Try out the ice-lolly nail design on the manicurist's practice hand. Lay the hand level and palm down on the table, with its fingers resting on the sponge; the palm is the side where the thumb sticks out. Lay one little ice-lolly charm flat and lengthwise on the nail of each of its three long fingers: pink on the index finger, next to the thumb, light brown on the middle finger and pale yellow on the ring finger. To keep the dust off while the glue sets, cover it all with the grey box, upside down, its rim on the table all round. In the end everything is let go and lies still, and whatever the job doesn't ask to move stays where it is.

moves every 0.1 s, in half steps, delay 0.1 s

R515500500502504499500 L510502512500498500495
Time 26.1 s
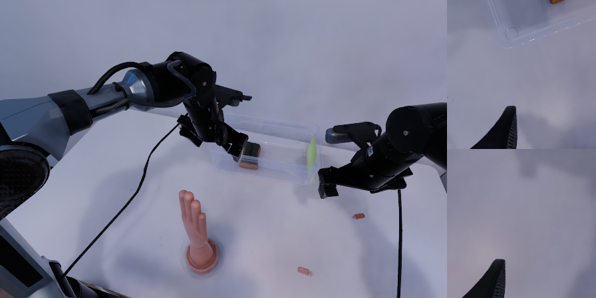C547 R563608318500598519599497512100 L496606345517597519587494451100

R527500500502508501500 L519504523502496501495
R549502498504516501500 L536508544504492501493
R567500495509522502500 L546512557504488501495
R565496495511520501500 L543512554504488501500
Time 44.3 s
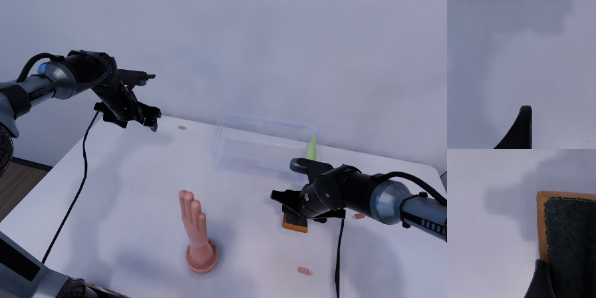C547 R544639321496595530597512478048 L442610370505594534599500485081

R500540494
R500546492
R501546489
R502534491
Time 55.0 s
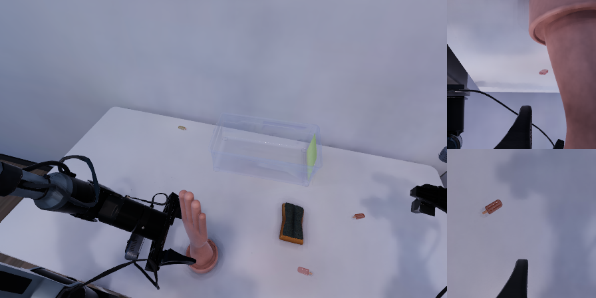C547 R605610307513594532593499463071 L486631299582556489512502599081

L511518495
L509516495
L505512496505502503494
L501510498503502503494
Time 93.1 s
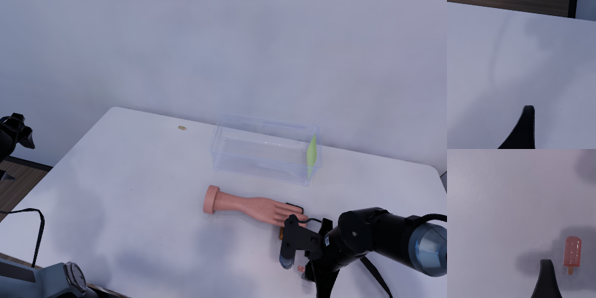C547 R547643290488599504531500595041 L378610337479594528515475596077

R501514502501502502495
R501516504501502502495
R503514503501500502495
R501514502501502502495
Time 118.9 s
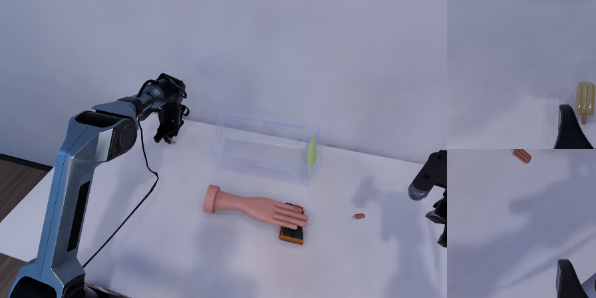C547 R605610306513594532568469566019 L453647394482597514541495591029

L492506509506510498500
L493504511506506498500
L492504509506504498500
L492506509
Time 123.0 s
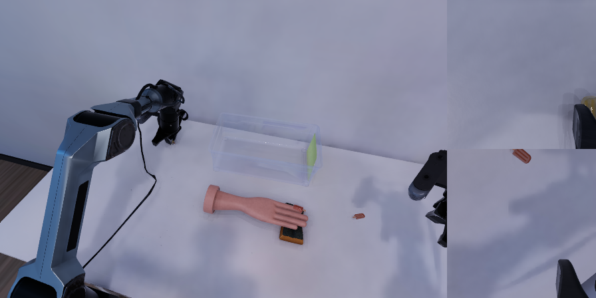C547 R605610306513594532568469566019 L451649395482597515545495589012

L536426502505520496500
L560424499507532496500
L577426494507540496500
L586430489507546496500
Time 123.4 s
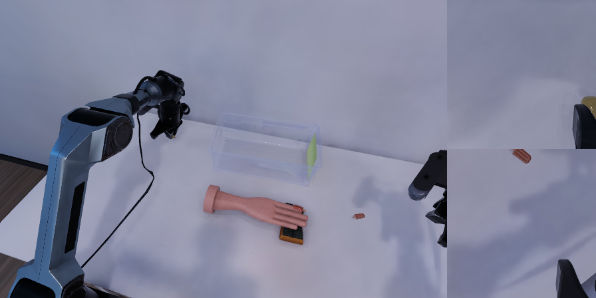C547 R605610306513594532568469566019 L456640394485597519557493582012

L590432486507550496500
L587430483509550495500
L585432477510550497500
L582436474510548497500
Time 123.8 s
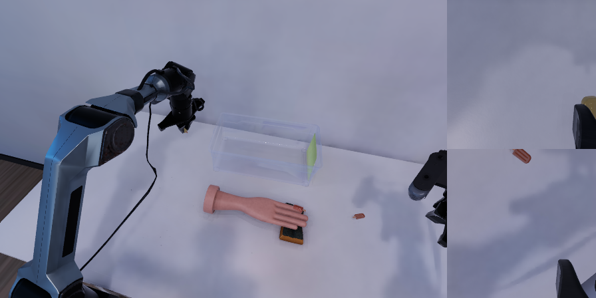C547 R605610306513594532568469566019 L469631391492597524577491563012

L581438472508550498500
L583444471508550498500
L583448469508550498500
L582460467506550498500
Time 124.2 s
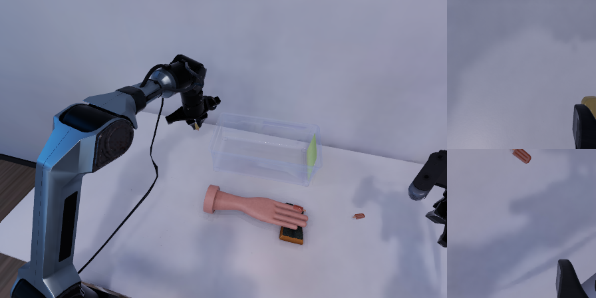C547 R605610306513594532568469566019 L480624387498596528591490540012

L580468466504550499500
L579476464502550501500
L579478462502550501500
L580476460504550501500
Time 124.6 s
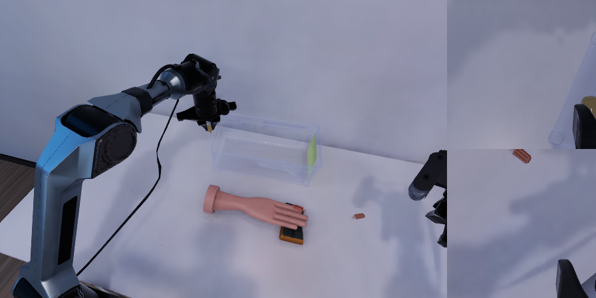C547 R605610306513594532568469566019 L491622381504596527599492514012

L578474460504550499500
L577474458504550499500
L577474456504550499500
L576472455504550499500
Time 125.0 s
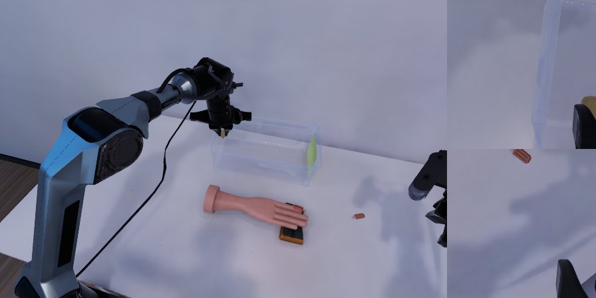C547 R605610306513594532568469566019 L501621374509596525599494487012

L576472453506550498500
L573472451506550498500
L573472449505548496500
L572470447505548496500
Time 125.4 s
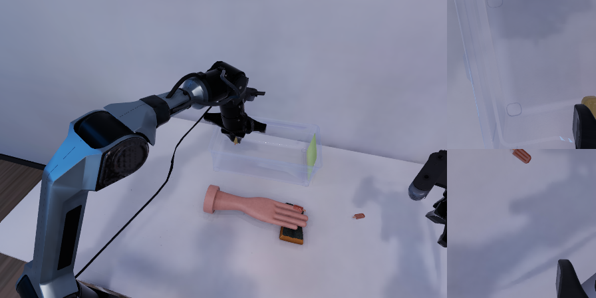C547 R605610306513594532568469566019 L511620367514596523592496461012

L570470446505550496500
L569468444507550496500
L569468444507550496500
L567468443507550496500
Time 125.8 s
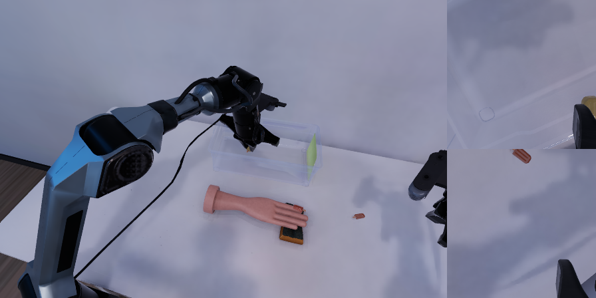C547 R605610306513594532568469566019 L520619358518596519578498438012

L566470441507550496500
L563474438507550496500
L562474436507550496500
L560484436505550496500
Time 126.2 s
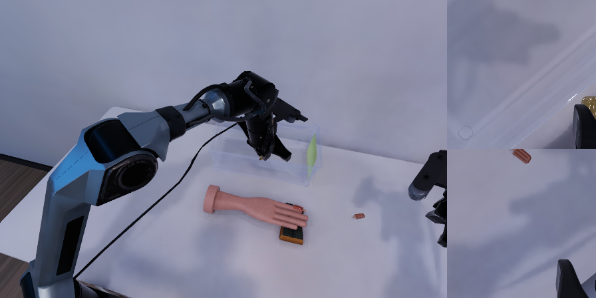C547 R605610306513594532568469566019 L529618349522596516558500419012

L560492434503550497500
L557504433502550499500
L557516431501550502500
L554526430499548504500
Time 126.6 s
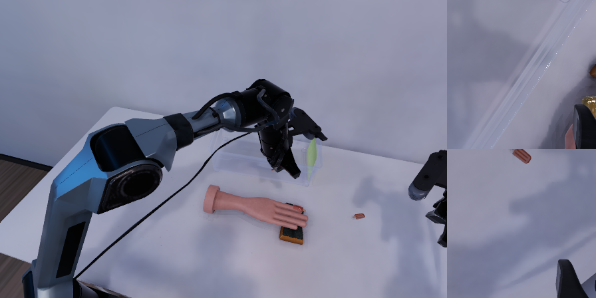C547 R605610306513594532568469566019 L536619340525596511534502406012

L554528428499548504500
L551528426499550502500
L547526428498548501500
L537514447499534498500
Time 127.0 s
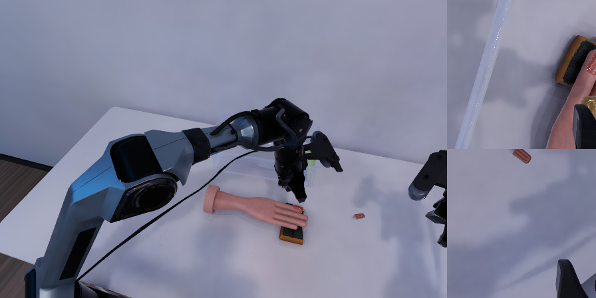C547 R605610306513594532568469566019 L542625330522597504512502401012

L532512453499530498500
L531512455499528498500
L531514455499528498500
L529508462499522498500
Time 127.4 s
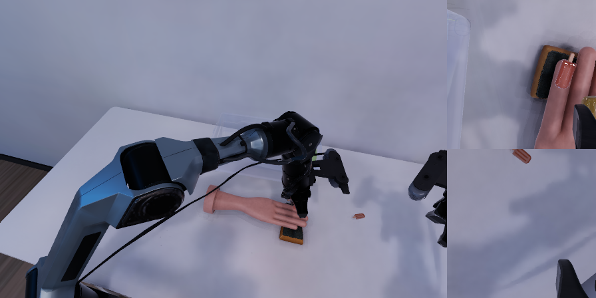C547 R605610306513594532568469566019 L545629323521598500493501400012

L526506469499516496500
L522506475499514496500
L520506477499512496500
L520506477499512496500
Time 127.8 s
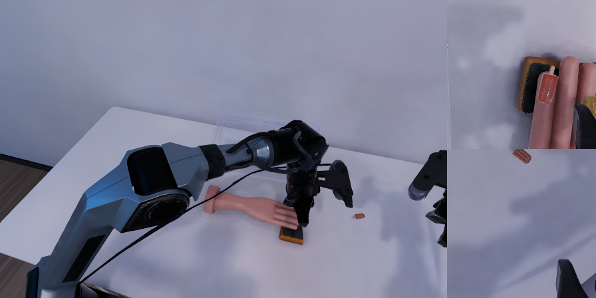C547 R605610306513594532568469566019 L546631320520598498485501401012

L520508477499510496500
L519504480498508494500
L518506484498506494500
L519508486498504494500
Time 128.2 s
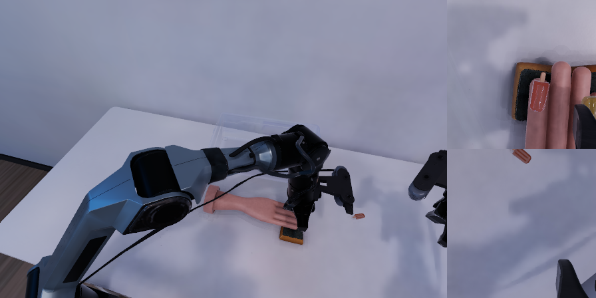C547 R605610306513594532568469566019 L547633318519598497482501402012

L517506489498504494500
L517502487
L517500489
L516498489
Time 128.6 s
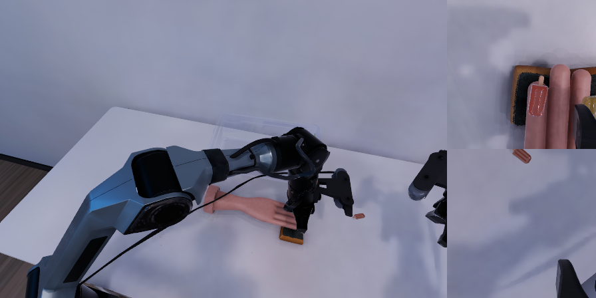C547 R605610306513594532568469566019 L547634318519598497481501402012

L516498489
L516496489
L514496492
L509498495
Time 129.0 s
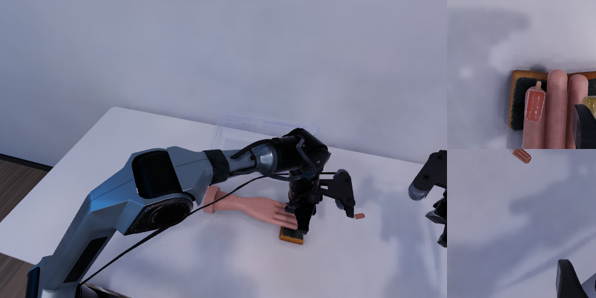C547 R605610306513594532568469566019 L548634316521598496480500402012

L506498498
L504496501
L502496501
L502496501
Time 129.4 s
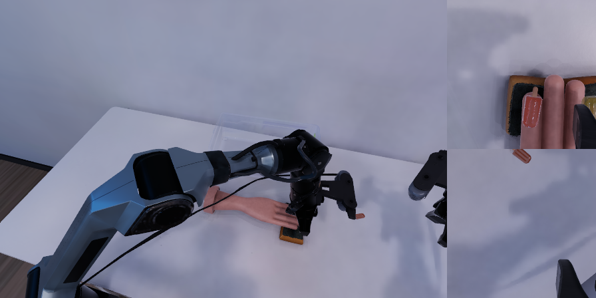C547 R605610306513594532568469566019 L549634316521598496480500402012

hold
hold
hold
hold
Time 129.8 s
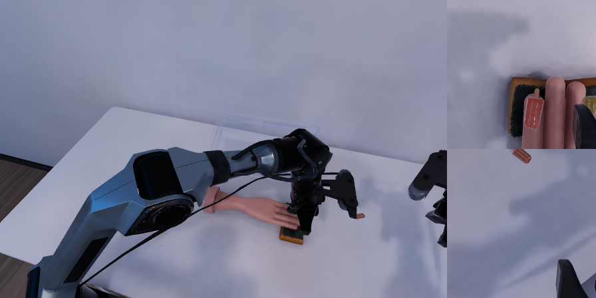C547 R605610306513594532568469566019 L549634316522597496480501402012

L497508497
L499514496501500502500
L499522496
L498526499
L494528502
L495522504
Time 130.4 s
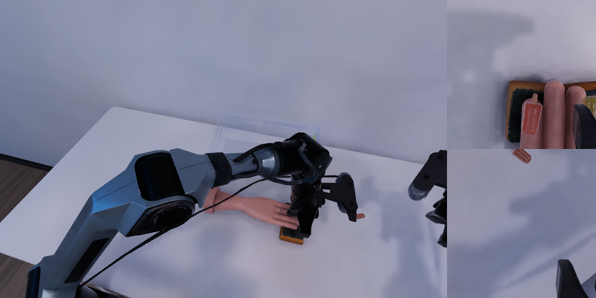C547 R605610306513594532568469566019 L549636316522598496479501402012

L495520504
L495520504
L495522504
L495520504
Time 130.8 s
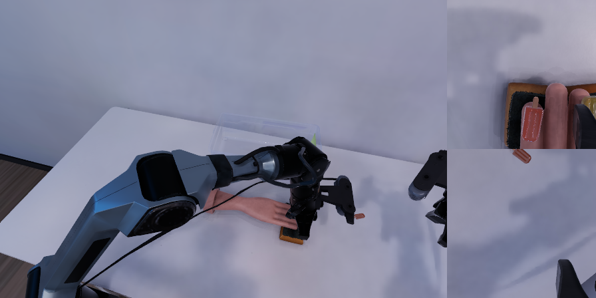C547 R605610306513594532568469566019 L549639316522598496479501402012

L495516504
L495512504
L495508504
L495508504
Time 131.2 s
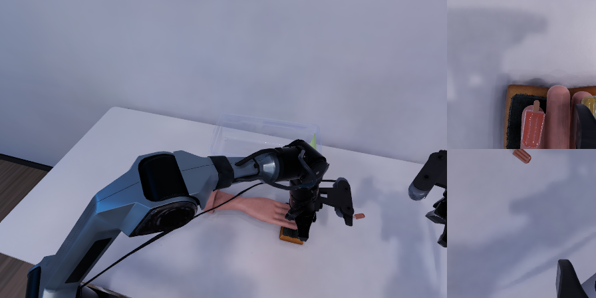C547 R605610306513594532568469566019 L549640316522598496479501402012

L494508502
L495506504
L495506504
L495504504
L497502503
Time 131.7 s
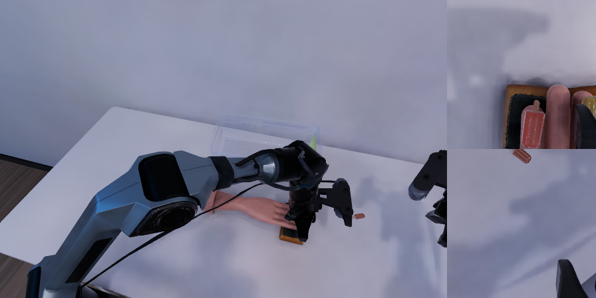C547 R605610306513594532568469566019 L549641316521598496479501402012

L497502503
hold
L498500501499498502514
L498500501499498502507
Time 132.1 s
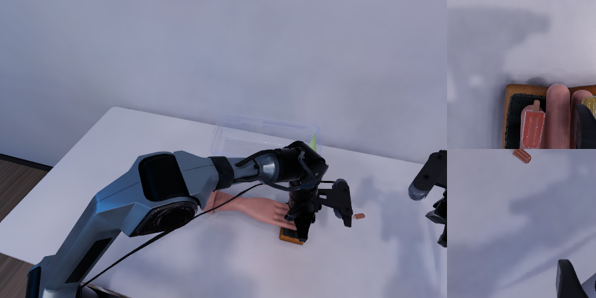C547 R605610306513594532568469566019 L549641316521598496479501402018

hold
L500496500
L501494502
L500496500
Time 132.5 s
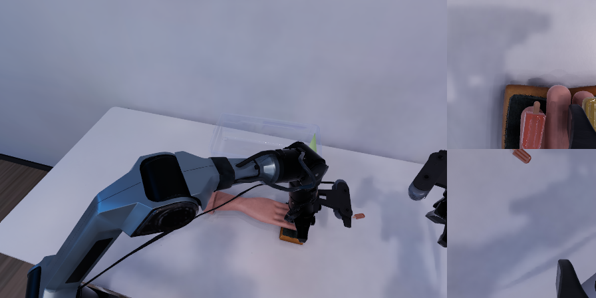C547 R605610306513594532568469566019 L549641316521598496479500402020

hold
hold
hold
hold
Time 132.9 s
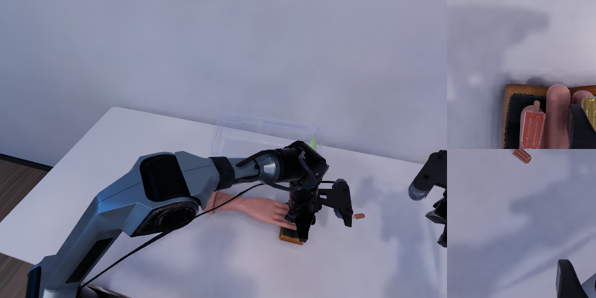C547 R605610306513594532568469566019 L549641316521598496480500402020

hold
R499502502501506502500 L501496502
R495502506501510504500 L501492502
R495508510500520508500 L501480502
R494512514500528513500 L498470501
R493516519499538517500 L489454512502496499500
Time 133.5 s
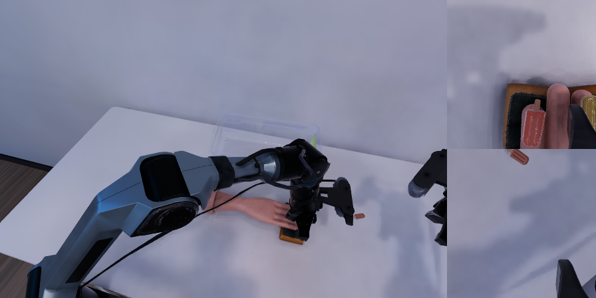C547 R604610307512594531575471559019 L549639316521598496480500402020

R490518522497542518500 L478442525502494499500
R489516520497542518506 L465436544503490497500
R491516517496538516506 L454438555505486496500
R492514515498532513500 L451448554505486496500
